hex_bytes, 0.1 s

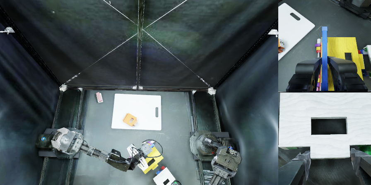R 215 1160 -82, -39 77 51, 80 1 60, 42. L 59 1097 110, 48 79 37, 62 0 -79, 10. Camera 1254, 2 91 42, 100 -3 0

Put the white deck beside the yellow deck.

80E81983B7F68157F3FFF800800800800800800FFF
